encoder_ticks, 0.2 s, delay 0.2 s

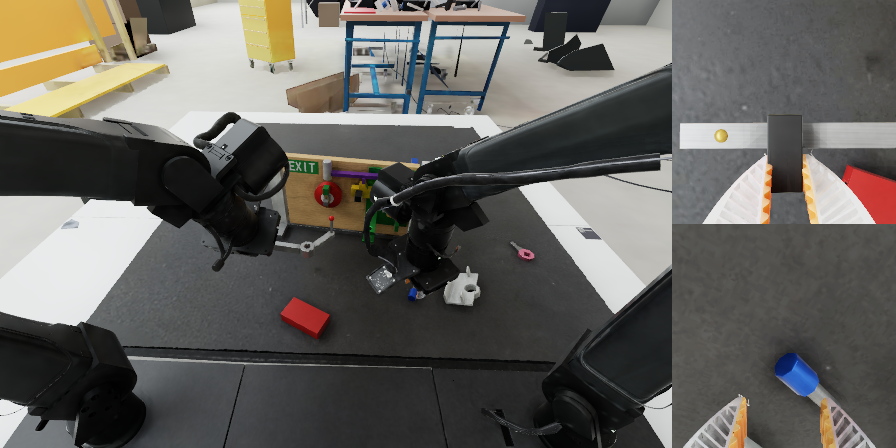R joints 44 89 48 -44 9 -80, 218 -137 59, 16 -6 -99, 87 48 11, 31. L joints -41 69 43 -39 -16 -29, 237 134 134, 49 -7 -87, -17 -99 -1, 13. Camera -123 -2 487, 76 2 -65, 2 -100 0
2543,3061,2592,1542,2145,1134,31,1582,2835,2541,1609,1861,1718,13

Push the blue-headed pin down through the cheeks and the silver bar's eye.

2554,3037,2600,1555,2143,943,31,1582,2835,2541,1609,1861,1718,0
